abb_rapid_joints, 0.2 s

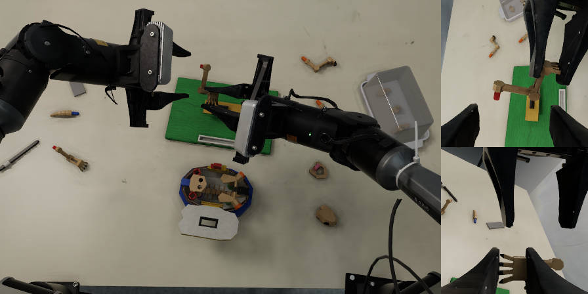R joints 28 89 -45 -63 -44 11, 302 15 244, 39 88 -25, 83 -22 52, 23. L joints -15 90 -75 -47 58 107, 332 62 266, 24 -70 -68, -92 6 -39, 57. Camera 7 -7 865, 33 1 -94, 0 -100 -1
T_ROB_R: MoveAbsJ [27.9,89.1,-44.7,-63.1,-43.6,11.2], vmax, fine, tool0;
T_ROB_R: g_MoveTo 22.9;
T_ROB_L: MoveAbsJ [-15.3,90.3,-75.2,-47.1,58.2,107.2], vmax, fine, tool0;
T_ROB_L: g_MoveTo 57.4;

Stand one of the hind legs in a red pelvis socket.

T_ROB_R: g_MoveTo 15.8;
T_ROB_L: MoveAbsJ [-15.1,90.4,-75.9,-46.6,58.9,106.6], vmax, fine, tool0;
T_ROB_L: g_MoveTo 57.2;
